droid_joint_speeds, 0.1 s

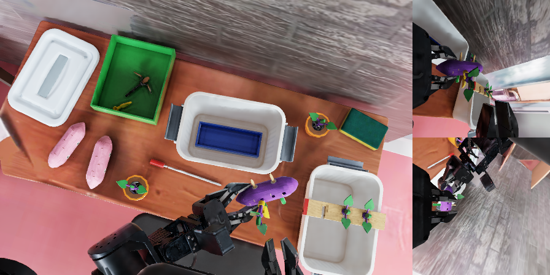R joints 61 -22 8 -114 36 -44 -24, 171 -125 245, 89 44 13, 34 -82 47, 23. L joints 31 22 -40 -123 -26 17 -6, 251 -52 157, 67 -65 -36, -74 -59 -31, 43. Camera 203 27 1049, 17 5 -99, 27 -96 0

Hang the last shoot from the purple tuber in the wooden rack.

[-0.17, 0.04, 0.04, 0.22, 0.61, -0.21, -0.31, 0.77, 0.06, -0.14, -0.06, 0.06, -0.14, -0.08, 0.32, 1.00]
